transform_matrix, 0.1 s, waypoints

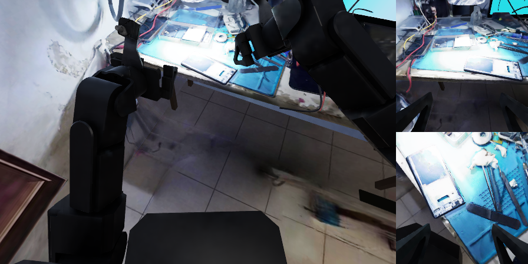R 608 -115 88, 48 24 -85, 45 -89 0, 79. L 563 113 93, 87 -35 -35, -37 -93 0, 87. Base. Camera 219 23 374, 51 -1 -86, -2 -100 0
right matrix: 0.757 0.448 0.476 0.608 0.378 -0.894 0.241 -0.115 0.533 -0.003 -0.846 0.088; gripper: 0.079
left matrix: 0.321 -0.370 0.872 0.563 -0.132 -0.929 -0.345 0.113 0.938 -0.005 -0.347 0.093; gripper: 0.087
base: 0.000 0.000 0.000

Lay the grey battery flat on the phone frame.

right matrix: 0.757 0.444 0.480 0.608 0.372 -0.896 0.241 -0.116 0.538 -0.004 -0.843 0.088
left matrix: 0.322 -0.367 0.873 0.564 -0.134 -0.930 -0.341 0.113 0.937 -0.007 -0.349 0.093
base: 0.015 -0.004 0.006
